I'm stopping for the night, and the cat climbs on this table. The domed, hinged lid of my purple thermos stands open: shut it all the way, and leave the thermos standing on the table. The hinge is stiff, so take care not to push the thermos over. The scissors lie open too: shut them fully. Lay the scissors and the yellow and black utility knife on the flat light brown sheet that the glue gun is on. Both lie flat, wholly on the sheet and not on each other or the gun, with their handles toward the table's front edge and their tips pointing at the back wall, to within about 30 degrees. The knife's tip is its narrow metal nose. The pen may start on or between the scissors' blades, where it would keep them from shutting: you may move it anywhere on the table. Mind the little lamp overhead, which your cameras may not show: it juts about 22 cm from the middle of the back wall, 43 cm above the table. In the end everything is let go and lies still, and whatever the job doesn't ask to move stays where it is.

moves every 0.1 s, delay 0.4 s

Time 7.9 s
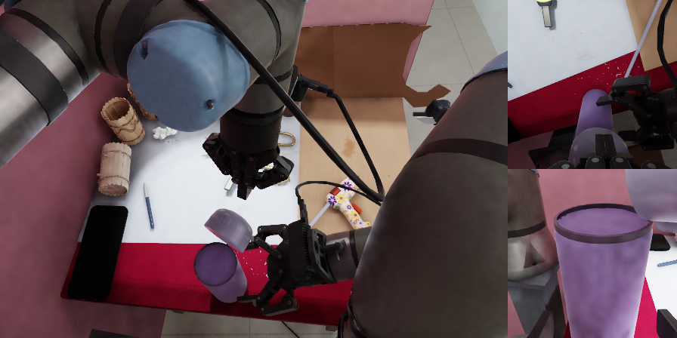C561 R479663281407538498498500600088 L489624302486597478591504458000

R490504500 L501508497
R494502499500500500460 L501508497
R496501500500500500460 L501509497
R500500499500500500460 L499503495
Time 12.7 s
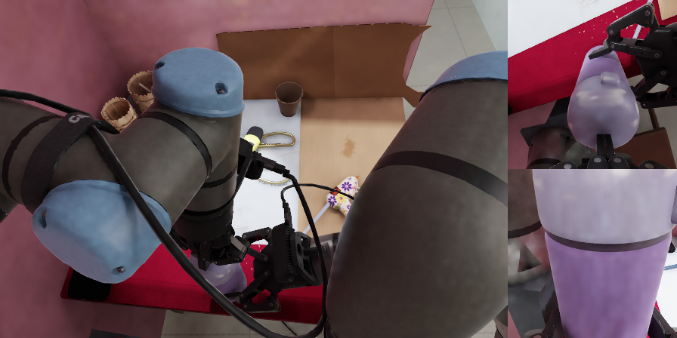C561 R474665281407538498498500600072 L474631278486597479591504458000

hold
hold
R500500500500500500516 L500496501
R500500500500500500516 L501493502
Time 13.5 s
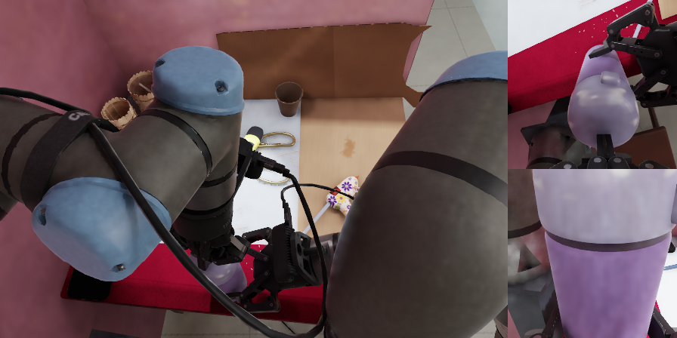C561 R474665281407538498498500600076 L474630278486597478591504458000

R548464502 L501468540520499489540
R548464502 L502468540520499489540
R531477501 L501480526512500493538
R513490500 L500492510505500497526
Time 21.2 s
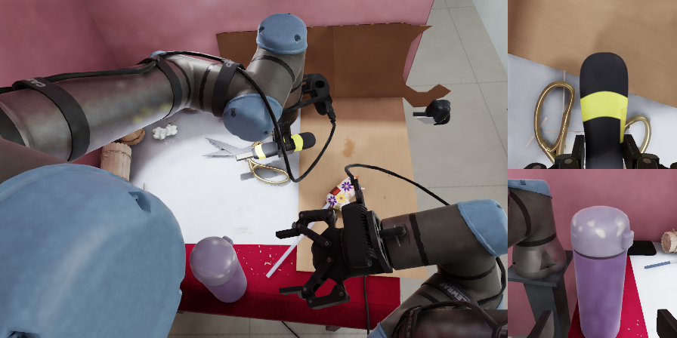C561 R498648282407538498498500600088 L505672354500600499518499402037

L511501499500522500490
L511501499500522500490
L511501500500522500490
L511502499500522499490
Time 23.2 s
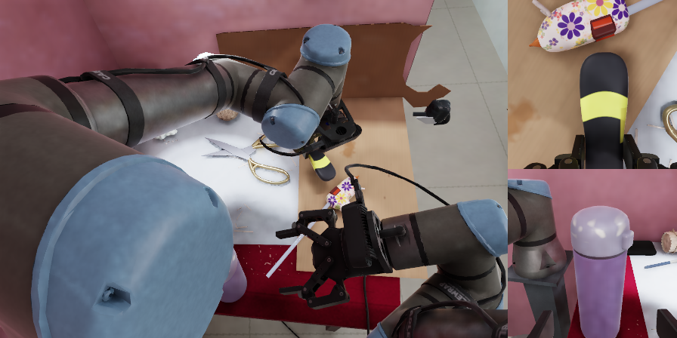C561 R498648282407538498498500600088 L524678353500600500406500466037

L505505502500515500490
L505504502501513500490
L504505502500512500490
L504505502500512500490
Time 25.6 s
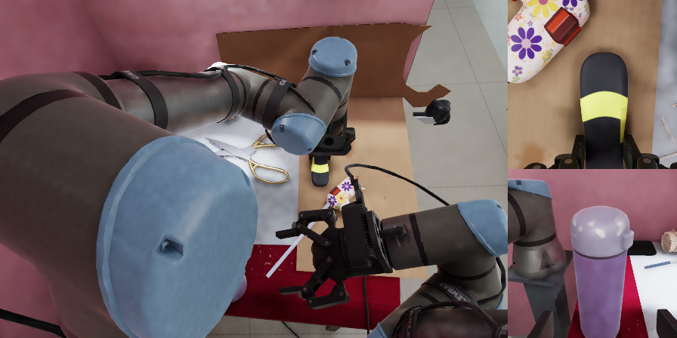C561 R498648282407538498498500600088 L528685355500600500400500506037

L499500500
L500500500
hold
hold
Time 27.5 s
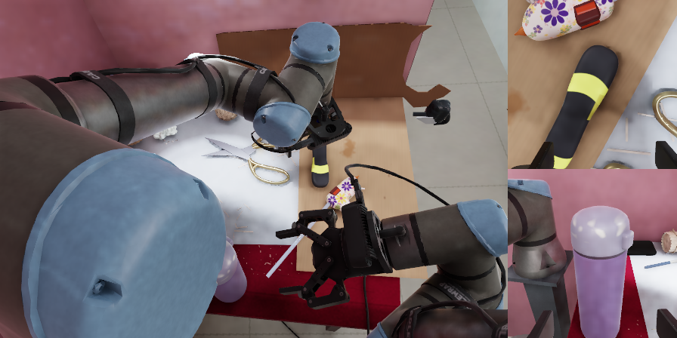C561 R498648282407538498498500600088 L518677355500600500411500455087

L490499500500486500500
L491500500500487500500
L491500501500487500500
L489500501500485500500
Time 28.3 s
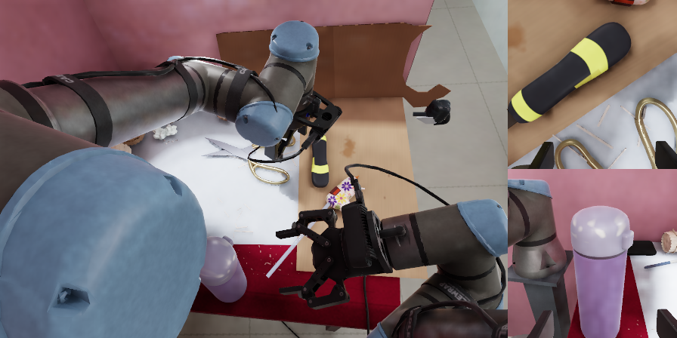C561 R498648282407538498498500600088 L509676356500600500440500420087

L493500500500491500500
L493499500500491500500
L494500500500492500500
L495499500500492500500
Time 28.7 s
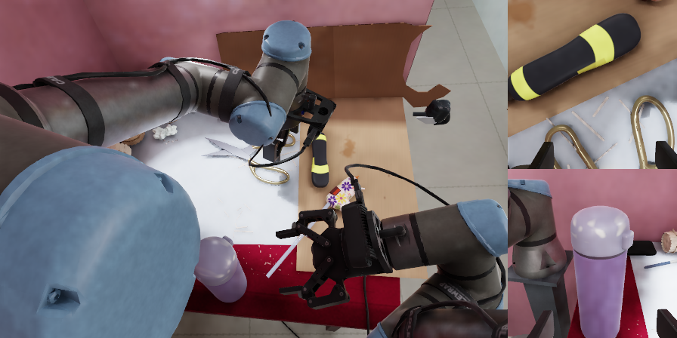C561 R498648282407538498498500600088 L507676356500600500453500412087

L496500500500493500500
L496499500500494500500
L496500500500495500500
L496500500500496500500
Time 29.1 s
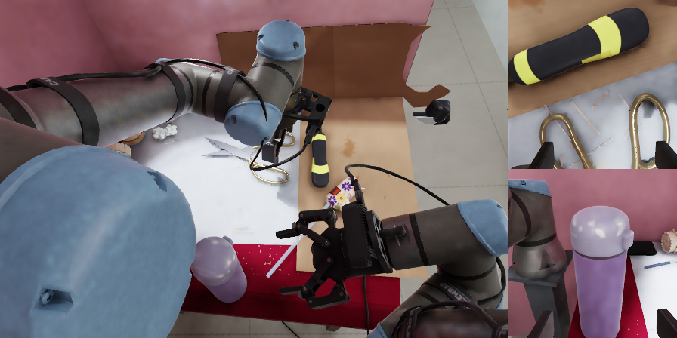C561 R498648282407538498498500600088 L504676356500600500462500407087

L497500500500496500500
L497500500500496500500
L497499500500495500500
L496500500500496500500
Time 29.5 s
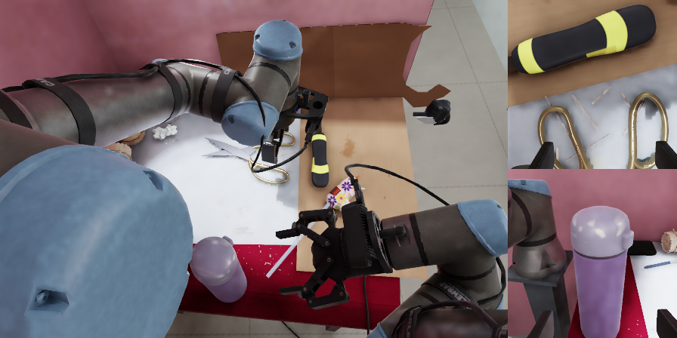C561 R498648282407538498498500600088 L503676356500600500469500405087

L497499500500496500500
L497500500500496500500
L497499500500495500500
L496500500500495500500
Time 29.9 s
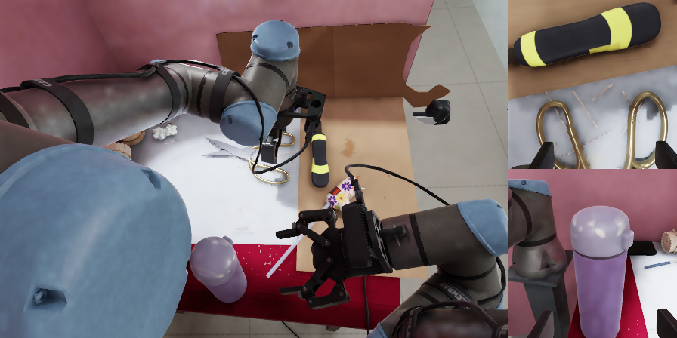C561 R498648282407538498498500600088 L502676356500600500474500403087

L496500500500496500500
L497500499500496501500
hold
hold
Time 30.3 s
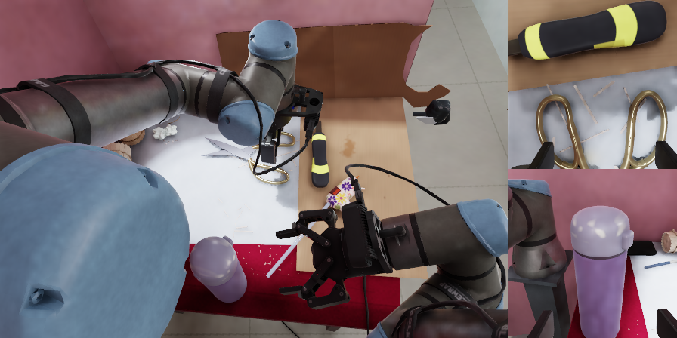C561 R498648282407538498498500600088 L501676356500600500479500402087

hold
hold
L500504500
L499509501
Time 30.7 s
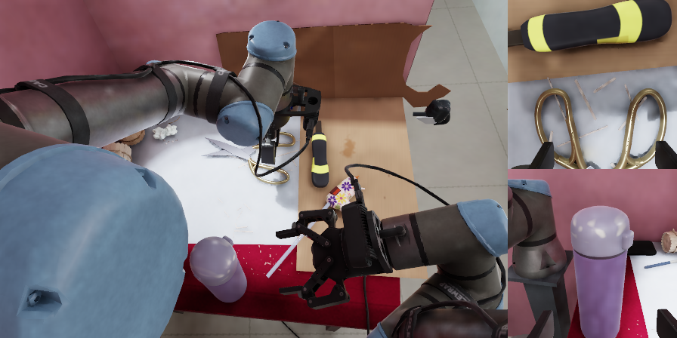C561 R498648282407538498498500600088 L501676356500600500482500402087

L499514501
L499515500
L499515500500499500500
L499513500
L499510500
L499509500
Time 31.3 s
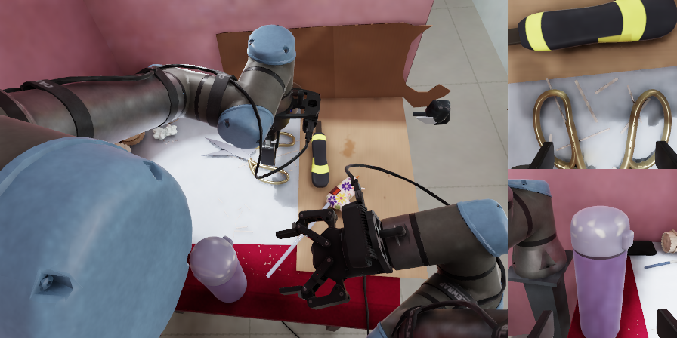C561 R498648282407538498498500600088 L500680356500600500482500402087

L499509500
L499510500
L499509500
L499509500
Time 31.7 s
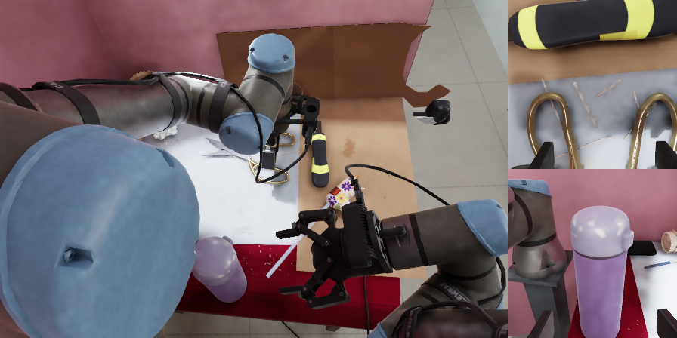C561 R498648282407538498498500600088 L500683356500600500483500401087

L499508500
L499508500
L499505500
L499505499
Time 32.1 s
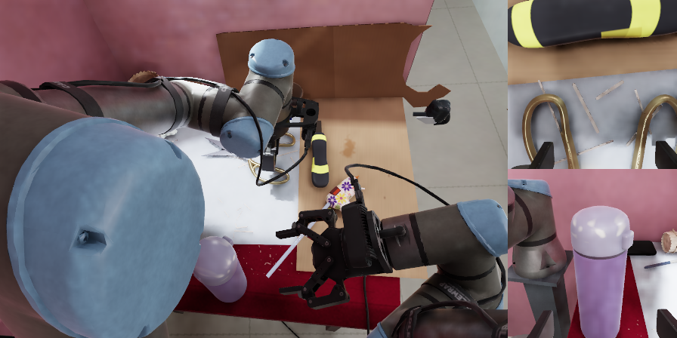C561 R498648282407538498498500600088 L500686357500600500483500401087

L500505499
L500506499
L500504500
L500501500500499500493
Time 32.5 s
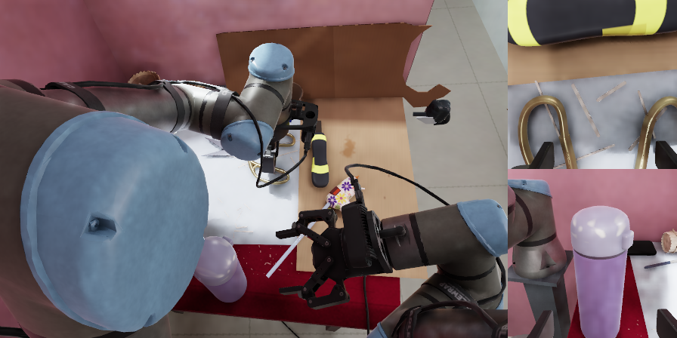C561 R498648282407538498498500600088 L500688357500600500483500401087

L500498500500499500493
L500497500500500500486
L500496500500500500492
L500496500500500500485
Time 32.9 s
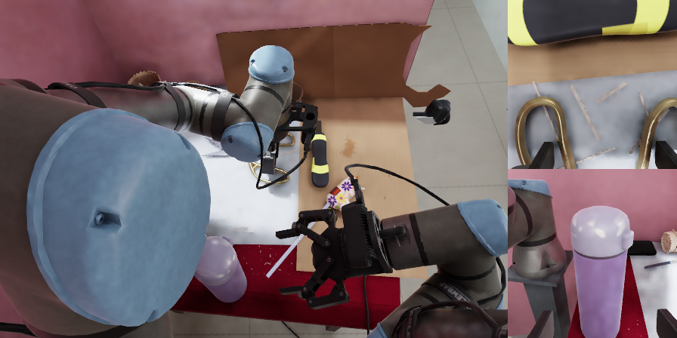C561 R498648282407538498498500600088 L500689357500600500483500401087

L500496500500500500492
L500497501500500500485
L500498501500500500492
L500498501500500500486
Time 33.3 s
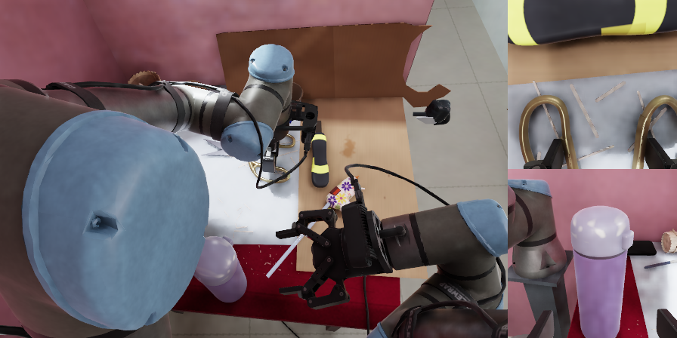C561 R498648282407538498498500600088 L500688356500600500484500401073

L500498500500500500492
L500497500500500500486
L500498501500500500492
L500498501500500500460
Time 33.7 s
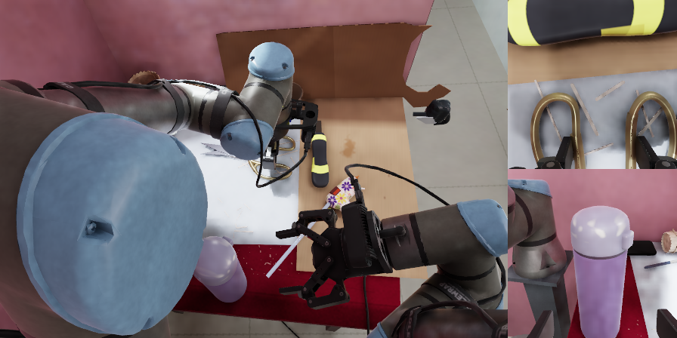C561 R498648282407538498498500600088 L500687356500600500483500401058

L500499501500500500460
L500500500500499500460
L500500500500499500467
L500500501500500500467
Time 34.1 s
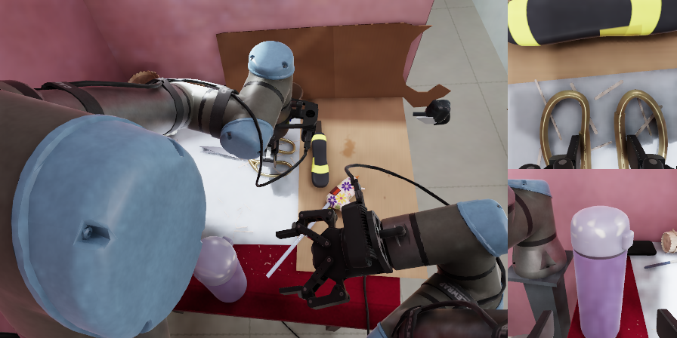C561 R498648282407538498498500600088 L500686356500600500483500401043

L500500501500500500467
hold
hold
hold
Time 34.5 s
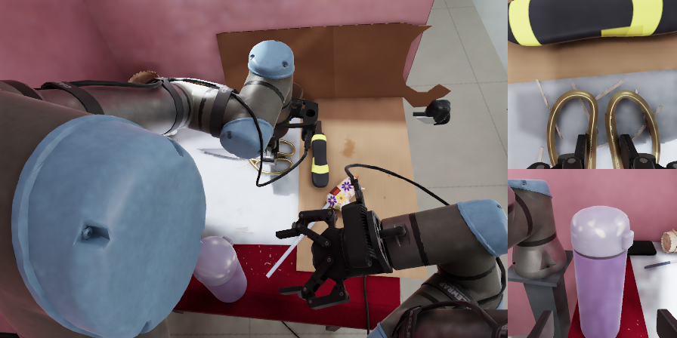C561 R498648282407538498498500600088 L500686356500600500484500401033

hold
hold
hold
hold
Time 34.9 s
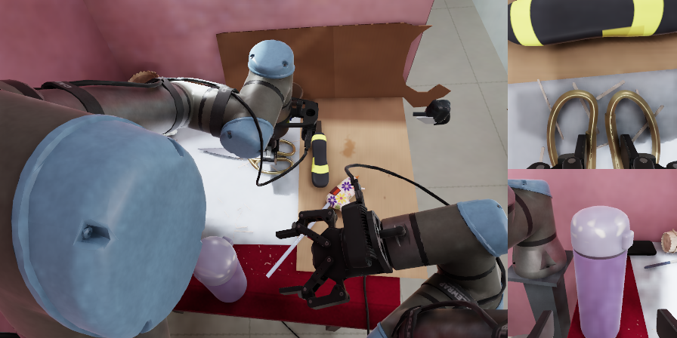C561 R498648282407538498498500600088 L500686357500600500484500401033

hold
L500489500
L500478500
L514470493500505499490
L529471486500509499490
L541472481500513500490
L541472481501512500490
L540472481501512500490
L539473481501512500490
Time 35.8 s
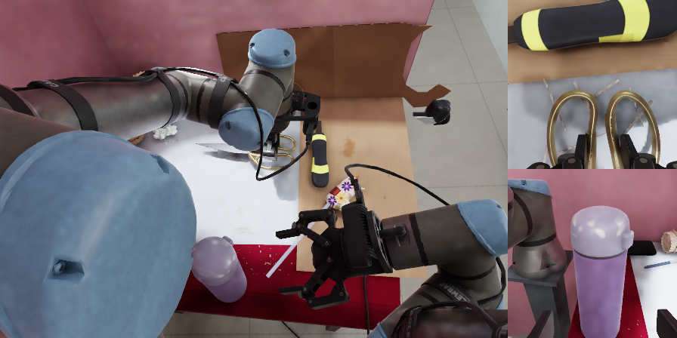C561 R498648282407538498498500600088 L504678354500600499479499402033

L540472481500512500490
L540473481500513500490
L540472481500512500490
L540473481500513500490
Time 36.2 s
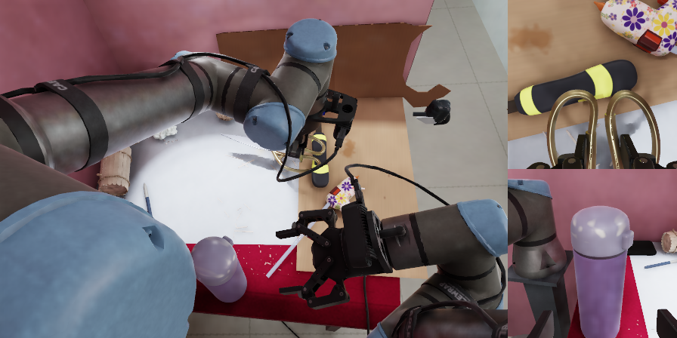C561 R498648282407538498498500600088 L519668347500600500465500406033

L525482488500508500490
L511492495500504500490
hold
hold
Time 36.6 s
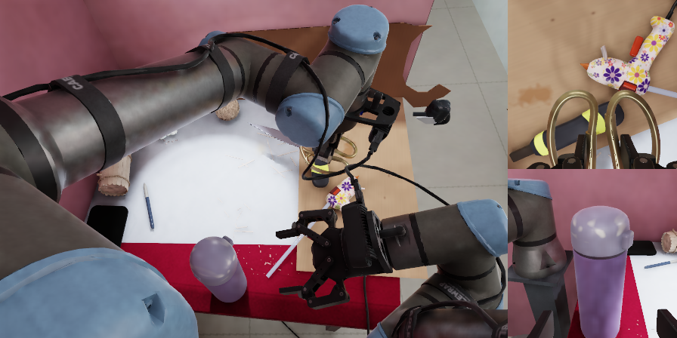C561 R498648282407538498498500600088 L533659340500600500451499413033

L501501500500501500490
L505502501500506500490
L510505504500512499490
L517507506500519499490
L521510507500524500490
L525511507500529500490
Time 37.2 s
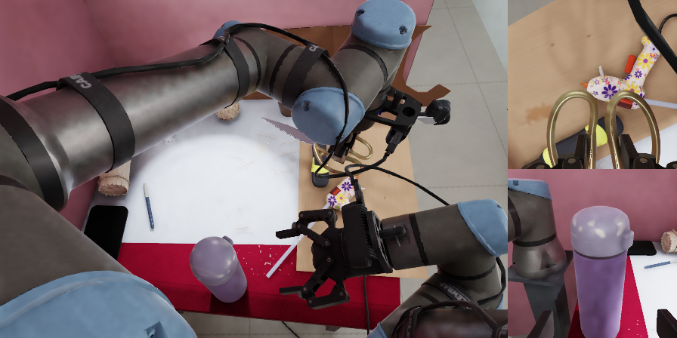C561 R498648282407538498498500600088 L536657339499600499446499416033

L526513508500532500490
L528515508500534499490
L530517508500535500490
L530518507500534500490
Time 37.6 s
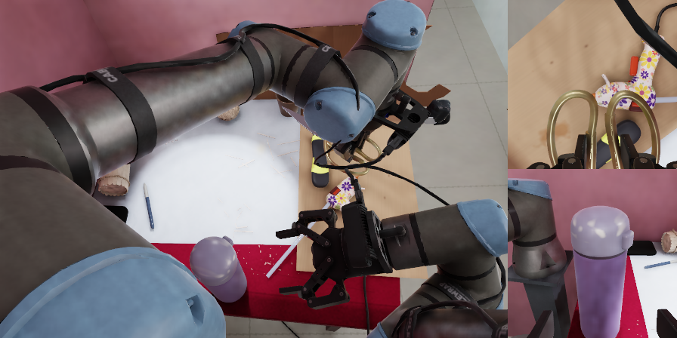C561 R498648282407538498498500600088 L543660341500600499425499434033

L529517506500533500490
L526516504500531500490
L524515504500528499490
L520513503501523499490
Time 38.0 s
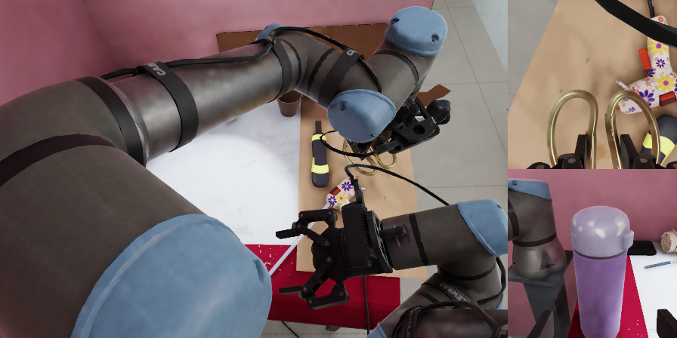C561 R498648282407538498498500600088 L553666344500600499404499472033

L515510502501517499490
L509506500500511500490
L504503501500505500490
hold
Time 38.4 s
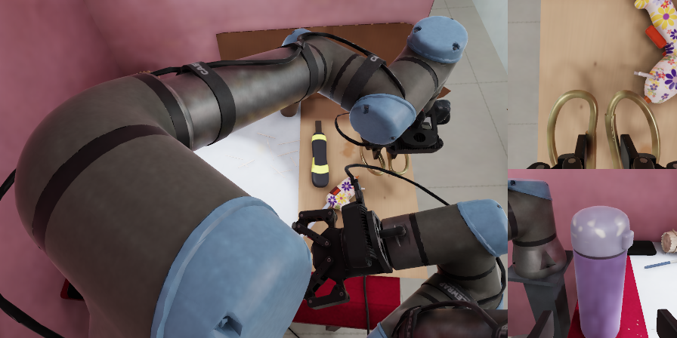C561 R498648282407538498498500600088 L562672346500600499400500508033

hold
hold
hold
L500505499
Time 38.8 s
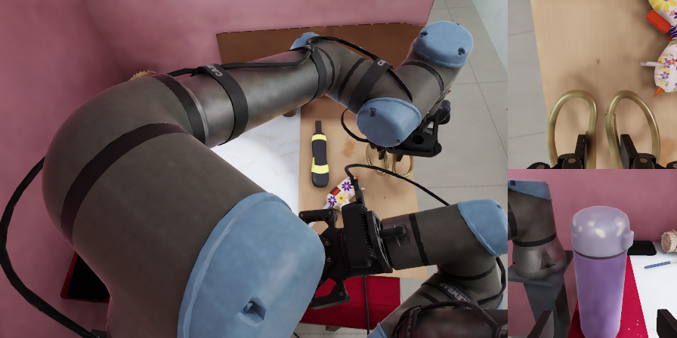C561 R498648282407538498498500600088 L564673346500600500401500517033

L500509499
L499513499
L499513499
L499514499
L500513500
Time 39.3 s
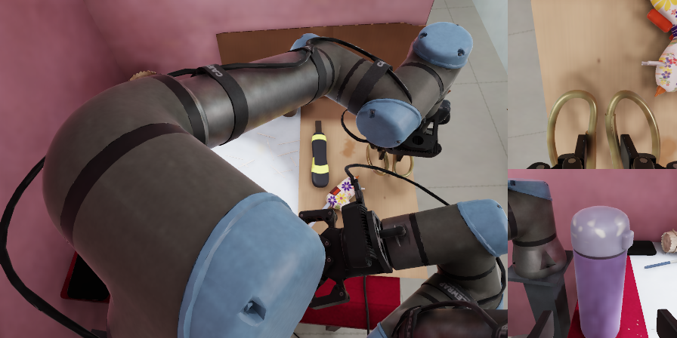C561 R498648282407538498498500600088 L564675346500600500401500517033

L500513500
L500513500
L499514500
L499514500
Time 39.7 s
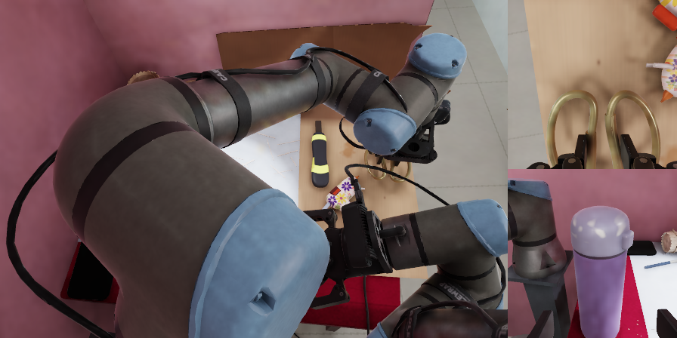C561 R498648282407538498498500600088 L564679346500600500401500517033

L500511500
L500509500
L500504500500500500514
L499502500500500500513
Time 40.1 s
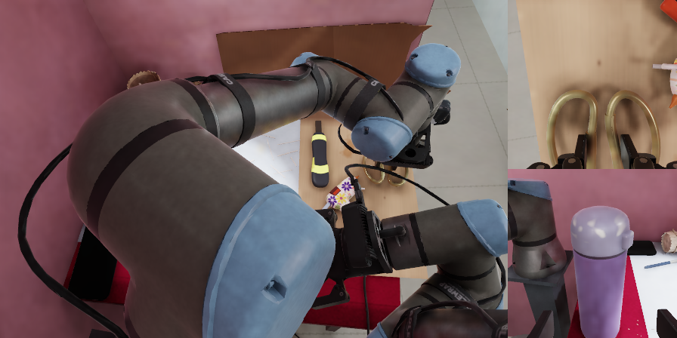C561 R498648282407538498498500600088 L564684346500600500401500517033

L499501500500500500513
L500501500500500500510
L499477500500500500506
L498453500500500500506
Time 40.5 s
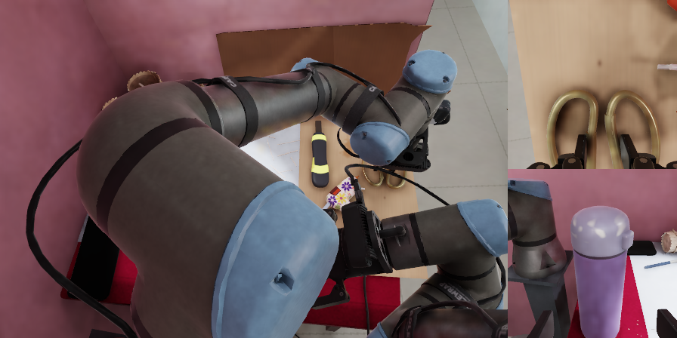C561 R498648282407538498498500600088 L564686346500600500401500517036

L497434501500500500524
L496434502500500500518
L495435502500500500535
L494434502500500500523
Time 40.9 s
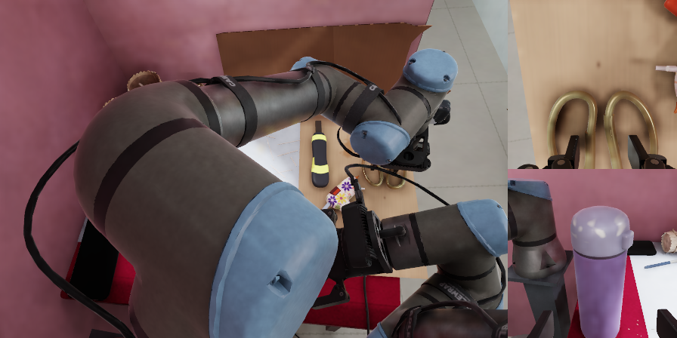C561 R498648282407538498498500600088 L563680345500600500401500517051

L496458502501500500518
L498481502501500500507
hold
hold
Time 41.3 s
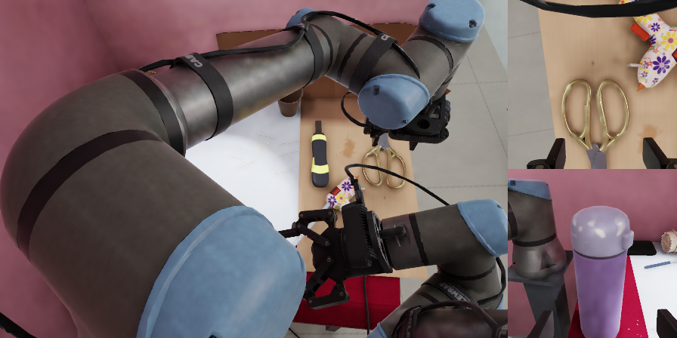C561 R498648282407538498498500600088 L562656346500600499401500517081

hold
hold
hold
hold
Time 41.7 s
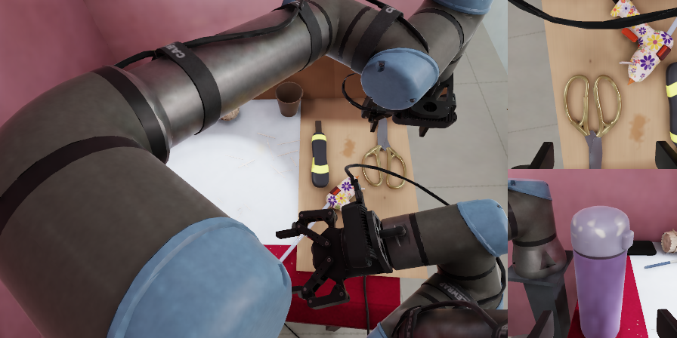C561 R498648282407538498498500600088 L561652346500600500401500517088

hold
hold
hold
hold
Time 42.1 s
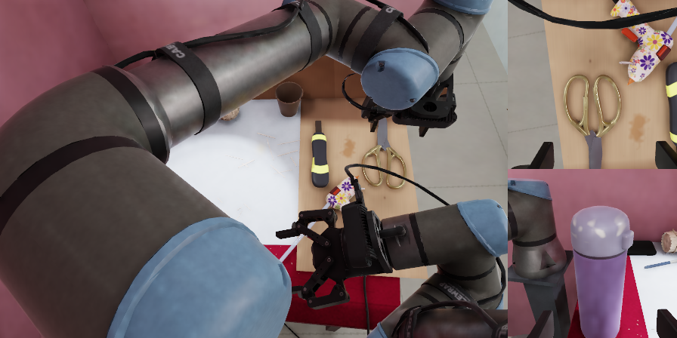C561 R498648282407538498498500600088 L561652346500600500401500517088

hold
hold
hold
hold
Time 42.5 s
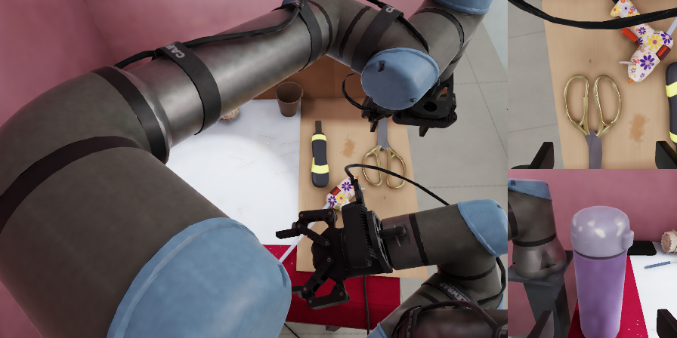C561 R498648282407538498498500600088 L561651346500600500401500517088

done
